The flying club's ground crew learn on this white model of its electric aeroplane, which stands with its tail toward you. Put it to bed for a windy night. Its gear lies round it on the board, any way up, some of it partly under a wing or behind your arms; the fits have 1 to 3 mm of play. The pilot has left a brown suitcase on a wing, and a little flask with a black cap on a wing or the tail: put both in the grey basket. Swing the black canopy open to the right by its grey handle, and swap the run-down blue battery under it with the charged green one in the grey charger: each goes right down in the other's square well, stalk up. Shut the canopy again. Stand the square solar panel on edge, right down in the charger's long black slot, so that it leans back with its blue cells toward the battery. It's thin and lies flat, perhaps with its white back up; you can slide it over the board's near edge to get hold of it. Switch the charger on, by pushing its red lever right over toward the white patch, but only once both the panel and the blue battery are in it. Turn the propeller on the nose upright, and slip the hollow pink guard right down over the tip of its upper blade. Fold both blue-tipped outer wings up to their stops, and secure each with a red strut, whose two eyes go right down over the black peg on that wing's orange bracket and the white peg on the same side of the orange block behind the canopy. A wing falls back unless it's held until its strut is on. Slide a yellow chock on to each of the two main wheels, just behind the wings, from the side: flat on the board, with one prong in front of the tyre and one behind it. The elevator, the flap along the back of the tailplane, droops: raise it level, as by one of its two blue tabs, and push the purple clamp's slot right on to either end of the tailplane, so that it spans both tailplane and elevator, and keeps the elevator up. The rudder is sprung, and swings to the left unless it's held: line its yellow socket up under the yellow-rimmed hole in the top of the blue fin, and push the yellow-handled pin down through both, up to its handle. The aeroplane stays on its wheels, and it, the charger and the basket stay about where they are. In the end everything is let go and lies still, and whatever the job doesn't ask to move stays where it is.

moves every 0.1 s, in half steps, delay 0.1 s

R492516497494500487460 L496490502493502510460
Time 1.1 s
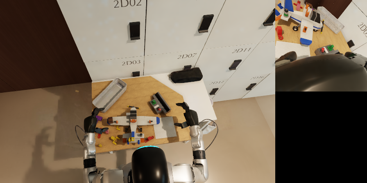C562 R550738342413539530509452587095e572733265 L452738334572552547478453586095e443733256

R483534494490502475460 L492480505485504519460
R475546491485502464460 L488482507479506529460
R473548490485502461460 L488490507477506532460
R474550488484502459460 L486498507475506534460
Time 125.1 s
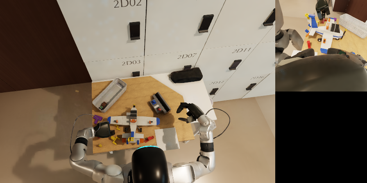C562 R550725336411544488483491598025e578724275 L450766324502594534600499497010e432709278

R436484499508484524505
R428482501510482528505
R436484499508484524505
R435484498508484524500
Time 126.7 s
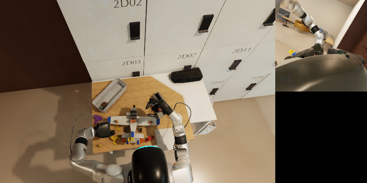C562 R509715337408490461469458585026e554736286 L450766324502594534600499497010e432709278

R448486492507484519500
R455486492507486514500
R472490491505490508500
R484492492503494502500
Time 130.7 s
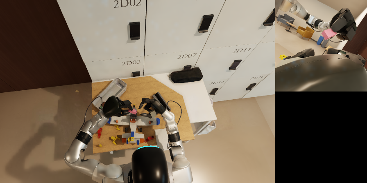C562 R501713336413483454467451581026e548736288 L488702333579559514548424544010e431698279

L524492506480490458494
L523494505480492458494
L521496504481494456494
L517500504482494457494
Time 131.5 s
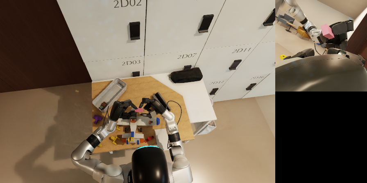C562 R501713336413483454467451581026e548736288 L495704334598515511504426567010e434710280

L491518499488500456494
L485522497488502456494
L481524497491502456494
L479524496493502460494
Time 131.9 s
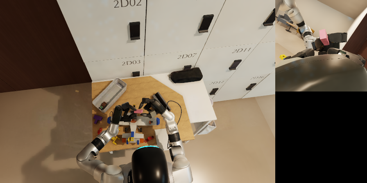C562 R501713336413483454467451581026e548736288 L494709334599490511485435575010e438719279

L482520495496502466494
L483516496497502472494
L488508497499502480494
L491506496498502484494
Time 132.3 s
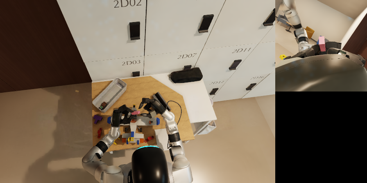C562 R501713336413483454467451581026e548736288 L491714333595470512473444578010e442726278

L492506495500502486494
L492510495498502484494
L492510495498502484494
L491510496496502483494
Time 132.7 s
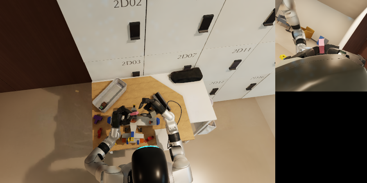C562 R501713336413483454467451581026e548736288 L490716333592462512468448579010e444729277

L495506497499502487494
L498502496500502493494
L501498496
L501498496
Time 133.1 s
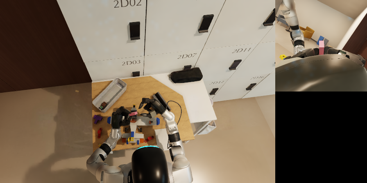C562 R501713336413483454467451581026e548736288 L488717333589456512465451580010e446730276

L502498497
L502498497
L502498497
L502498497
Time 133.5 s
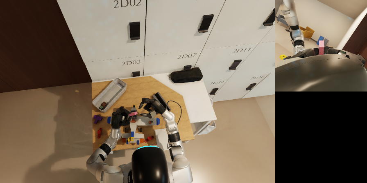C562 R501713336413483454467451581026e548736288 L488717333589456512465451580010e446730276

hold
hold
hold
hold
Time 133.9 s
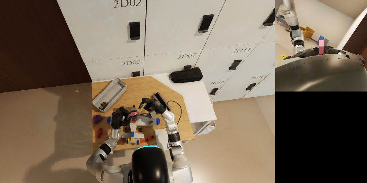C562 R501713336413483454467451581026e548736288 L489717333589456511465451580010e446730276

R488498492500498500500
R479496489
R479496489500496500500
R480500490
R484500492
R482498491
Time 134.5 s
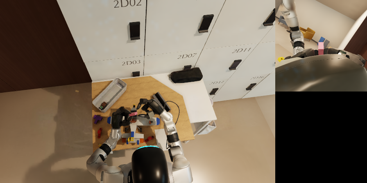C562 R498712334414482452466451580026e547736288 L489717333589456511466451580010e446730276

R484500492
R485502493
R484504492
R487502491
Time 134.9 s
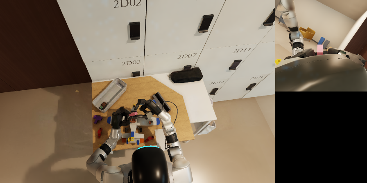C562 R496711333414483452465451580026e546736288 L489717333589456511466451580010e446730276

R492504495
R495504497
R497506498
R498506499
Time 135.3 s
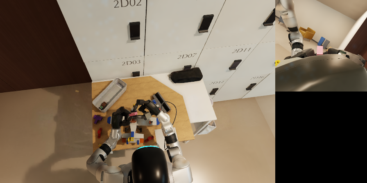C562 R494711333414483452465451580026e545736287 L489717333589456511466451580010e446730276

R498506499497500501472
R498506499497500501472
R498504499498500499482
R500502500498502499494
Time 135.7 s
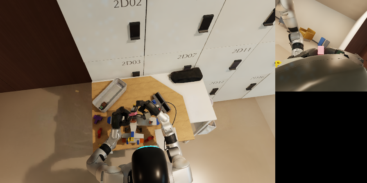C562 R494712332414482452465451580010e545737287 L488717333589456512465451580010e445730276

R500502500498502499494
R500500500500500500494
hold
hold
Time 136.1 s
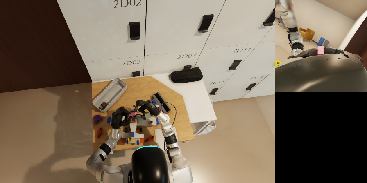C562 R494712332414482452466452581010e545737287 L489717333589456512465451580010e445730276

hold
hold
L500500500502500501522
L500500500502500501522
L500500500500500500516
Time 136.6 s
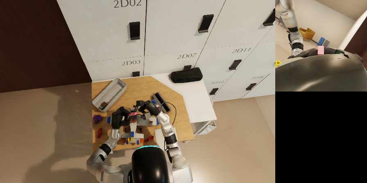C562 R494712332414482452466452580010e545737287 L489717333589456511466451580013e445730276

L499500502500500500511
L499500502500500500508
L499500502500500500507
L499500502498498499506
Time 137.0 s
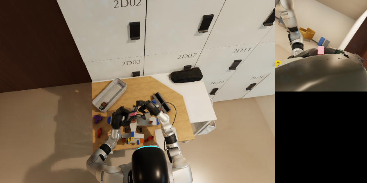C562 R494712332414482452465452580010e545737287 L489717332589457511466450580021e445730276

L499498502500500500505
L500498500500500500505
L478510497
L454522494
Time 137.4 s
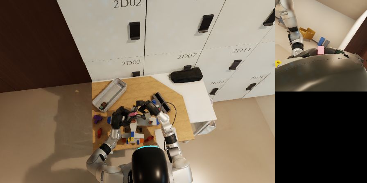C562 R494712332414482452465452580010e545737287 L489717332590457510467450580022e445730276

L439528494
L439526494
L462516497
L478508500
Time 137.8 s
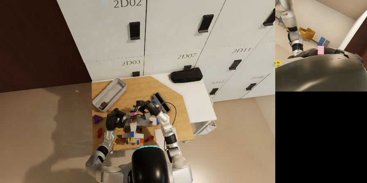C562 R494712332414482452465452580010e545737287 L480721331590457510467451580022e445731274

R500512514495508490494 L493502500
R499524528489516481494 L496502499
R497534541485524471494
R498538544483526467494
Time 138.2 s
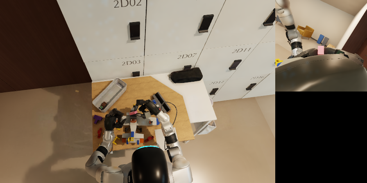C562 R494714335411486457467457584010e546736288 L479721331589456510467450580022e444731274

R499540545483526467494
R499542545483526467494
R499542545483526467494
R501544546483528467494
